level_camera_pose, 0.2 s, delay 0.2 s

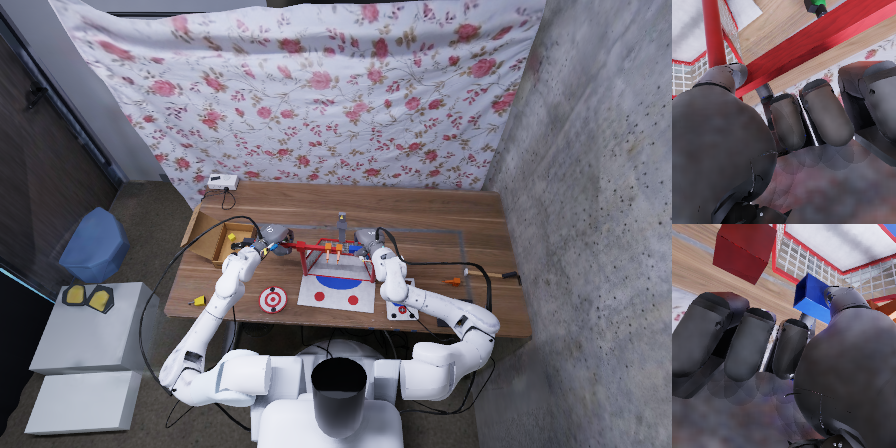R 60 1183 695, -23 97 11, -19 7 -98, 16, tips -37 -149 233, -38 -174 234, -13 -139 139, 5 -144 129, 24 -149 124. L -184 1190 717, 27 95 14, -5 -13 99, 9, tips -50 159 220, -51 177 222, -25 148 130, -6 152 122, 13 163 111. Camera 1426, -1 82 57, 100 1 0
R515796424477597511481507402016t500500500i500500500m500500500r500500500l500500500 L454798429527595514495487599009t500500500i500500500m500500500r500500500l500500500

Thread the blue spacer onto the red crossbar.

R514796423477597511481507402000 L454798429527595514495487599000i500499500
